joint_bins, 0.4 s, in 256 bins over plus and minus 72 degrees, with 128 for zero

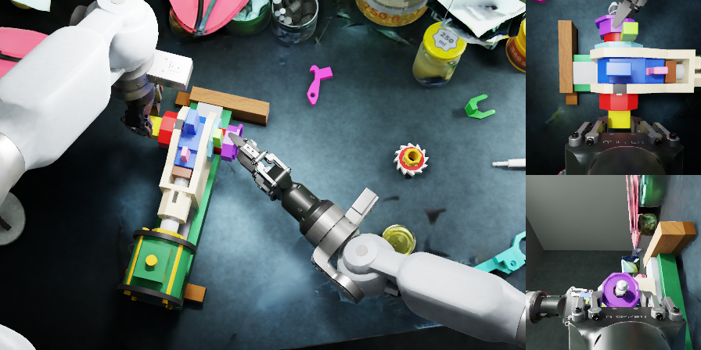R joints -52 53 -34 88 128 15 -27, 519 -22 119, 84 54 0, 1 0 -100, 55. L joints -28 -72 95 -62 -28 12 66, 577 103 127, -3 -1 -100, -89 45 2, 33. Camera 91 33 1278, 30 -7 -95, -23 -97 0

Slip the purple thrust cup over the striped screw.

128 128 128 128 128 128 128 175 128 128 128 128 128 128 128 0
